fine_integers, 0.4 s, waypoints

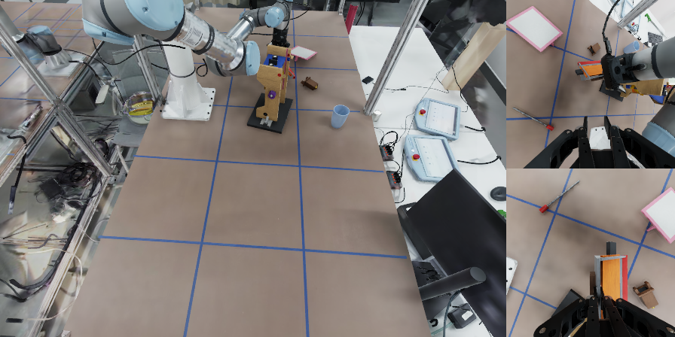R 471 216 170, -5 -1 -100, 93 37 -5, 7. L 335 326 336, 10 -44 -89, 17 -88 45, 36. Camera 414 -1141 1008, -3 58 -82, 100 6 0
47080,21576,17005,-17476,-25654,628,719,33541,32612,33634,26677,2618,772,3582

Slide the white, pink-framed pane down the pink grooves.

57632,12482,25905,-17345,-25778,-951,0,41243,34235,24436,28629,6216,5052,3369
